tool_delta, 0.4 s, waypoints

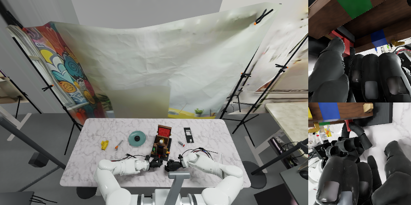R 129 1271 439, -28 93 26, 91 16 38, 32, tips 15 -133 209, 29 -160 196, 12 -122 113, 25 -126 115, 25 -115 98. L 56 1276 510, 21 47 86, 97 1 -24, 13, tips -7 155 187, 2 164 189, -9 130 109, -4 127 98, 8 126 85. Camera 1320, 0 73 69, 100 -1 0

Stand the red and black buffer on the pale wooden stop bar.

R500500500500500500499t500500500i500500500r500500500l500500500 L498499500500500501524t491492505i493514507
